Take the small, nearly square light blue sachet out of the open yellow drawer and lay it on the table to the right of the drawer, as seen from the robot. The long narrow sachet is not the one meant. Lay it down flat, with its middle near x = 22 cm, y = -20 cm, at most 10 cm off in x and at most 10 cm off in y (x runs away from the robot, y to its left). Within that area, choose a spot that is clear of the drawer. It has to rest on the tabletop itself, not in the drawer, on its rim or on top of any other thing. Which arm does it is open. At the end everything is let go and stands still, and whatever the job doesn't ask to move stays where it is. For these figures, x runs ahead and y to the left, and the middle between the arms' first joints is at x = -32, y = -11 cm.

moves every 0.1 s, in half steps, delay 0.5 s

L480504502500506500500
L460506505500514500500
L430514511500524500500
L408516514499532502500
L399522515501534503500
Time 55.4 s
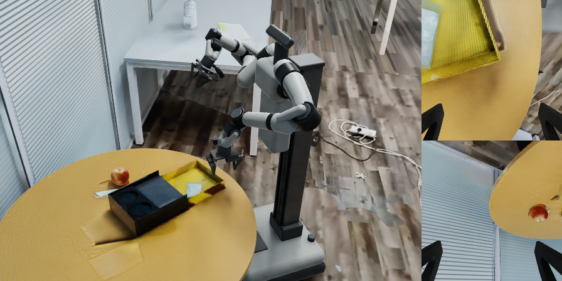C534 R485730711446583484530501405089e556726774 L518778604500600499594500534089e585691570

L402528519502534501500
L416536515500532500500e434534519
L432544518500530500500e441534522
L453538513500518500500
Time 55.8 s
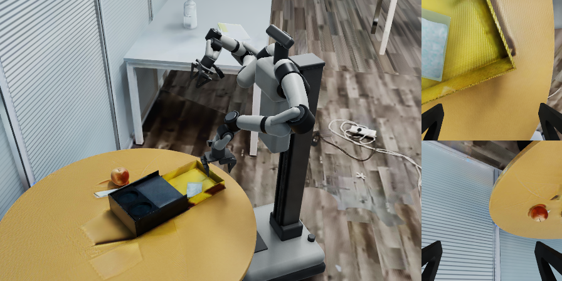C534 R485730711446583484530501405090e556726774 L509782604501600499597499524089e579694571

L471536509
L487528506
L490516503
L493504502
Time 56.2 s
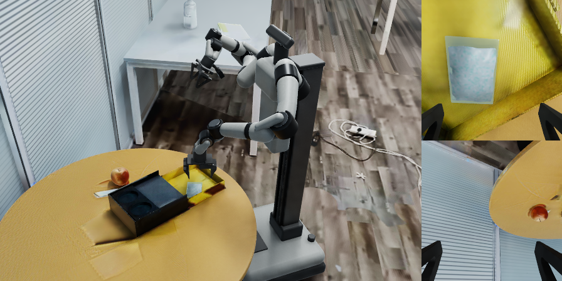C534 R485730711446583484530501405089e556726774 L491788606500600500600500502089e567701573

L494498500
L494496500
L492496499
L492496499
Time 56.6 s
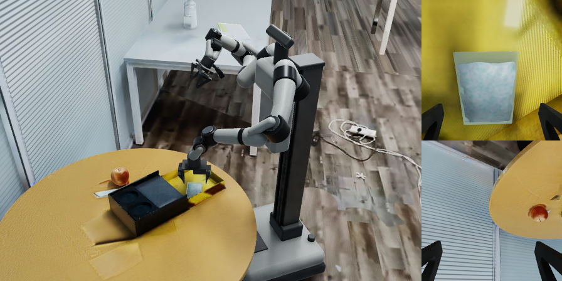C534 R485730711446583484530501405089e556726774 L487796607502600500600498496089e561706576

L496496499
hold
hold
L498510499
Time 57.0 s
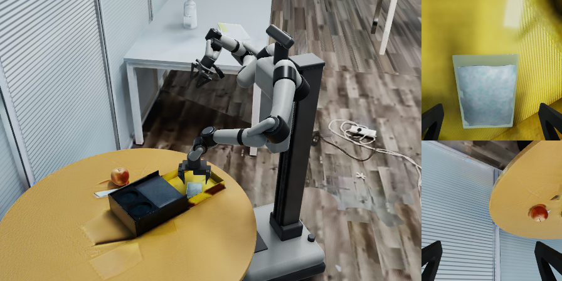C534 R485730711446583484530501405089e556726774 L487796608502600500600498496089e561707576

L498524499
L499536497500498500500
L502538501
L501530503
L499522502
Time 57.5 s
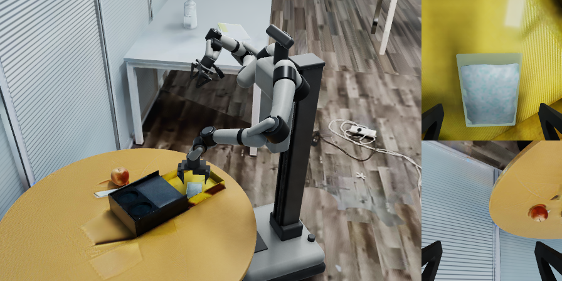C534 R485730711446583484530501405089e556726774 L486796608501600500600499496089e561707576

L499516502
L500512500
L499508502
L499508502
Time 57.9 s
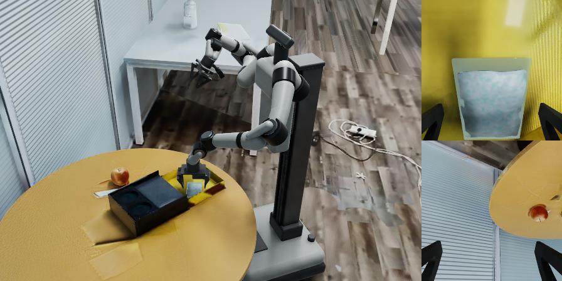C534 R485730711446583484530501405089e556726774 L486802607501600500600499497089e560710577

L502508501
L504508501
L504508501
L504508501
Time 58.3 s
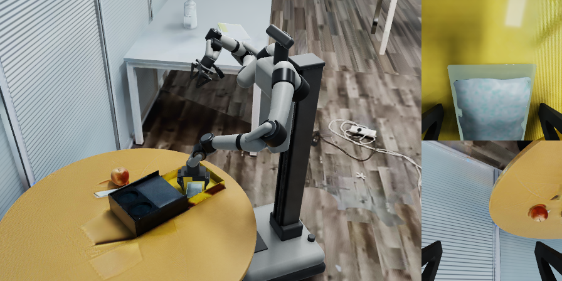C534 R485730711446583484530501405089e556726774 L486804607501600500600499496089e559712577

L504508501
L504508501
L504508501
L504508501
L504506501502498501460
L504506501502498501460
L508504503501500498460
L507504505501500498460
L502502501501500498460
L502502501501500498460
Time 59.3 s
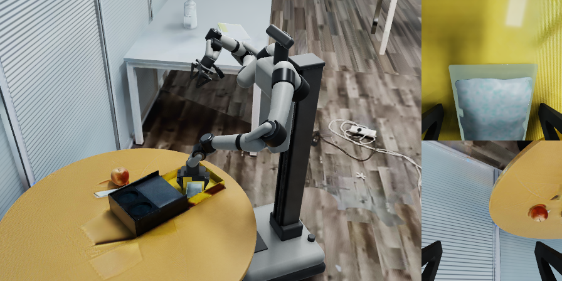C534 R485730711446583484530501405089e556726774 L485804607500600500600500497082e559712578

L504502499
L504502499
hold
hold
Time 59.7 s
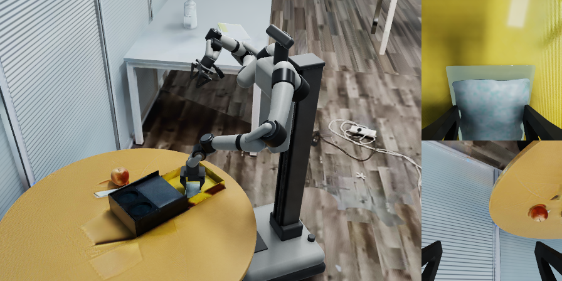C534 R485730711446583484530501405089e556726774 L485805607499600500600501497057e559712578

L499482502
L497464503
L479426522
L462398535
L439406559
L421426578
L417456596
L416476593
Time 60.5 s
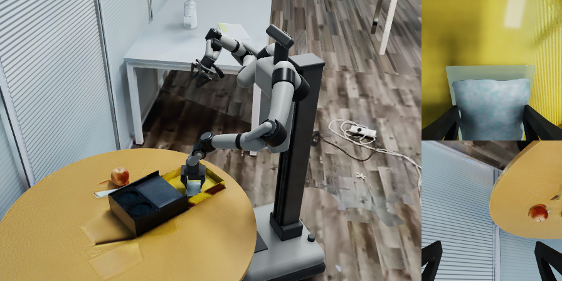C534 R485730711446583484530501405089e556726774 L486801608502600500600498497057e558711578

L412488594
L410494598
L415512597
L421530597
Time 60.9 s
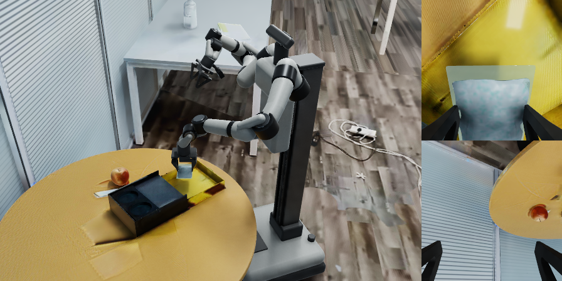C534 R485730711446583484530501405089e556726774 L475787619502600500600498497057e551707583

L441552583
L455560569
L469554544
L484546528
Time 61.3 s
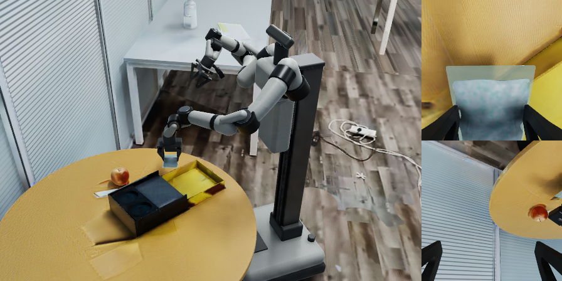C534 R485730711446583484530501405089e556726774 L458786635501600499600499497057e536711598

L488532515
L492524506
L492514506
L492508506
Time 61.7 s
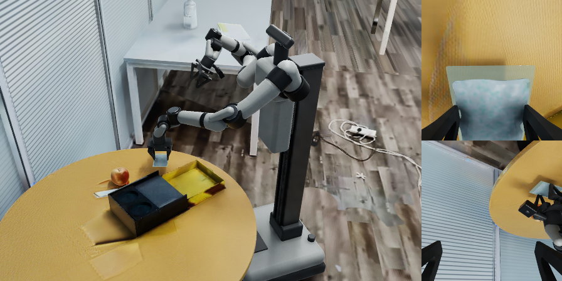C534 R485730711446583484530501405089e556726774 L448797649502600500600498497057e527717616

L492502504
L492500504
L493498502
L493496502
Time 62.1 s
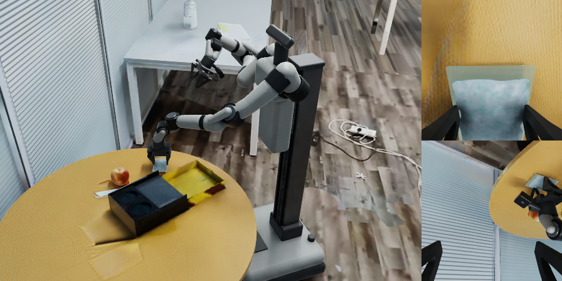C534 R485730711446583484530501405089e556726774 L447804650502600500600498497057e525720622

L493496502
L493496502
L493496502
L495496502
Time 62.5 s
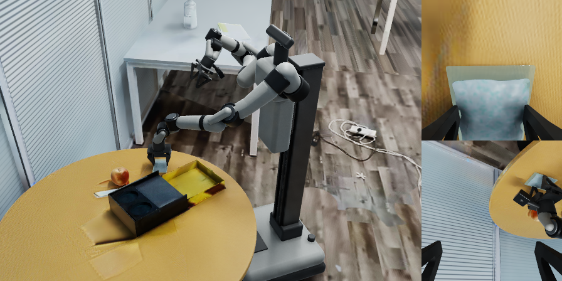C534 R485730711446583484530501405089e556726774 L447806651502600500600498497057e525721623

L496496501
L496496501
hold
hold
hold
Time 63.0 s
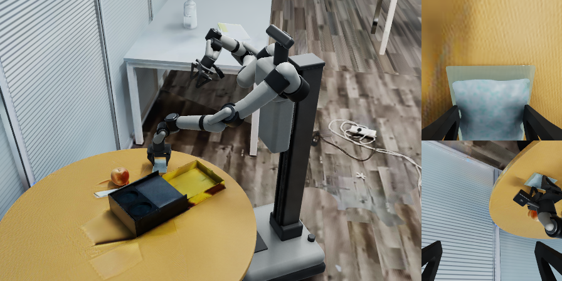C534 R485730711446583484530501405089e556726774 L446806651501600500600499497057e525721624

hold
L501500498500498500533
L501500498500498500533
L501498498500500500529
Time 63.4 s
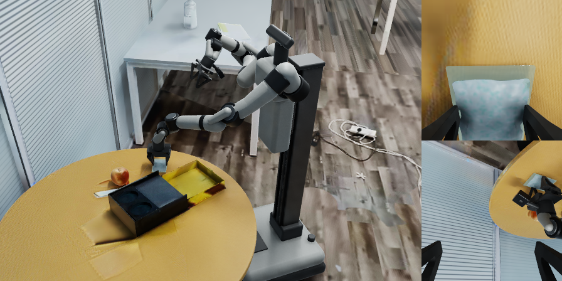C534 R485730711446583484530501405089e556726774 L446805651501600500600499496057e525721624

L502494501500500500509
L502478501
L501462503
L506436500
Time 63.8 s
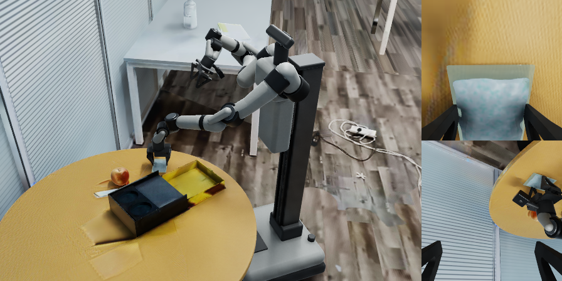C534 R485730711446583484530501405089e556726774 L446805651501600500600499496070e525721624

L513418500
L513422498
L513436498
L514470496
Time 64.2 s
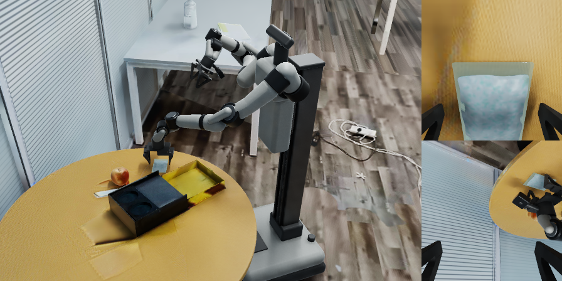C534 R485730711446583484530501405089e556726774 L445802651500600501600500497088e525720622

L510494497
L507504498
L506504500
L506502500
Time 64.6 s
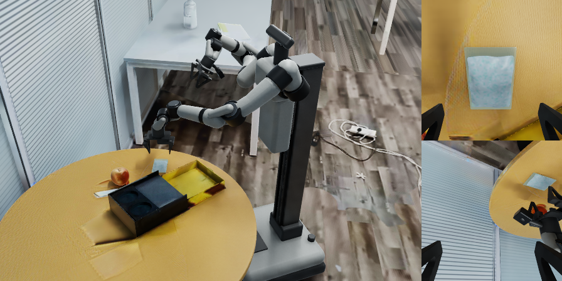C534 R485730711446583484530501405089e556726774 L447788652499600501600501496088e526715616

L508502503
L506502500
hold
hold
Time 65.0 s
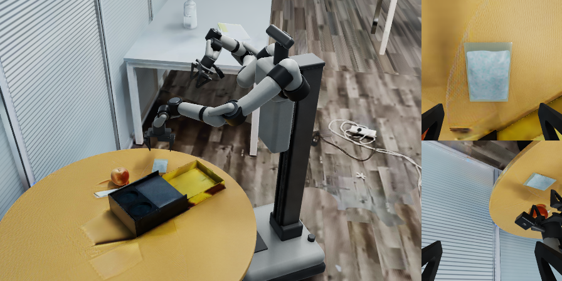C534 R485730711446583484530501405089e556726774 L447785652499600500600501496088e527713614

hold
hold
hold
hold
hold
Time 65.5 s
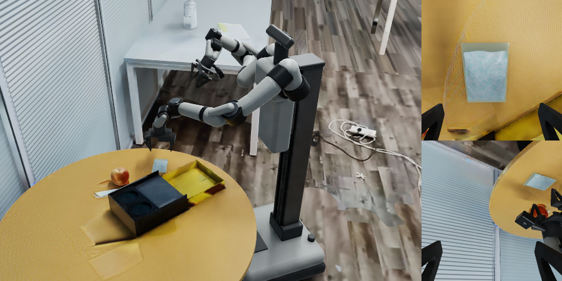C534 R485730711446583484530501405089e556726774 L448785652500600500600500497088e527713614

hold
hold
hold
hold
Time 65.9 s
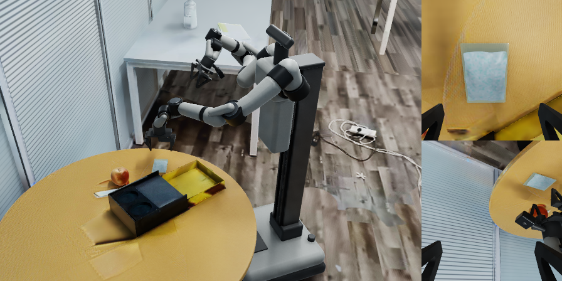C534 R485730711446583484530501405089e556726774 L448785652500600500600500497088e527713614

hold
hold
hold
hold
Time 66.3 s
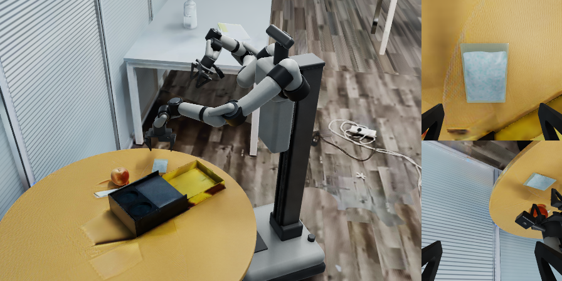C534 R485730711446583484530501405089e556726774 L448785652500600500600500497088e527713614

done
